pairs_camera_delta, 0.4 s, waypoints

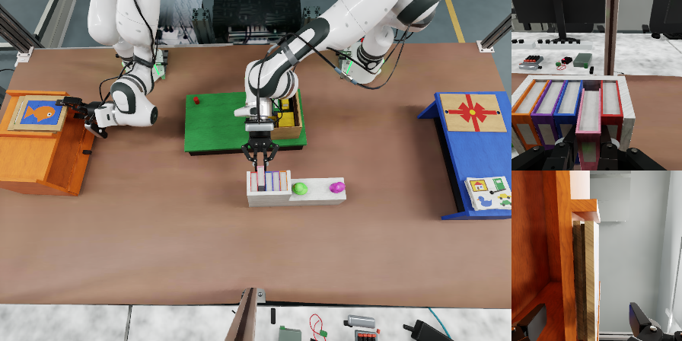R -725 -233 979, -99 -8 6, -3 -31 -95, 89. L 17 -3 902, 2 99 14, -100 2 0, 25. Camera 1049, -1 -32 -95

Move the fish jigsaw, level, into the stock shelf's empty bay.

R: position x=+3 y=+19 z=-11 rotation rx=-0.9 ry=-2.0 rz=-2.5 | L: position x=+0 y=+0 z=+3 rotation rx=+0.5 ry=-0.1 rz=-0.3 grip=-25
